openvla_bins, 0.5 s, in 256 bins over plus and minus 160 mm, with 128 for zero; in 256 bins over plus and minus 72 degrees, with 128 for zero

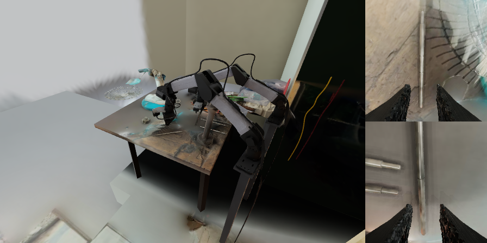R 125 -72 1221, -8 85 52, -95 -22 21, 33. L -99 7 999, -17 81 56, -23 -58 78, 33. Camera 645, 0 -84 -55

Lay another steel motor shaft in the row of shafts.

131 141 135 129 129 126 91 128 128 128 128 128 128 92
